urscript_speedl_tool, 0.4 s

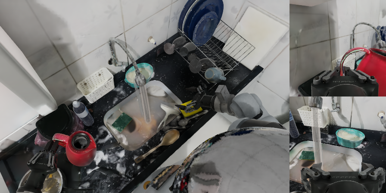R 169 818 423, -67 59 45, 56 1 83, 102. L -318 689 190, 15 21 97, 99 3 -15, 11. Camera 985, 0 89 46, 100 0 0

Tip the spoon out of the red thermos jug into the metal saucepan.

speedl(in_tool([0.000, 0.000, 0.000, 0.00, 0.00, 0.00]), a=5) # right
rq_move(0) # right
speedl(in_tool([0.002, -0.014, -0.020, 0.09, -0.02, 0.13]), a=5) # left
rq_move(255) # left
